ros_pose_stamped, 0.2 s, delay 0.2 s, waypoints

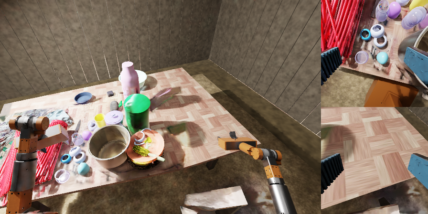R 599 -392 130, 74 0 -68, 2 -100 3, 88. L 468 510 245, 31 16 -94, 47 -88 0, 88. Base. Camera 58 2 885, 73 0 -68, 1 -100 0
right_pose: {position: {x: 0.5995, y: -0.3919, z: 0.1298}, orientation: {x: 0.915, y: 0.015, z: 0.403, w: 0.009}}
right_gripper: {position: 0.0880}
left_pose: {position: {x: 0.4684, y: 0.5096, z: 0.2454}, orientation: {x: -0.955, y: -0.237, z: -0.171, w: 0.044}}
left_gripper: {position: 0.0880}
base: {forward: 0.0000, left: 0.0000, turn_left: 0.000}

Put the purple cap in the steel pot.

left_pose: {position: {x: 0.4684, y: 0.5096, z: 0.2454}, orientation: {x: -0.956, y: -0.236, z: -0.170, w: 0.046}}
base: {forward: 0.0198, left: -0.0001, turn_left: -0.027}
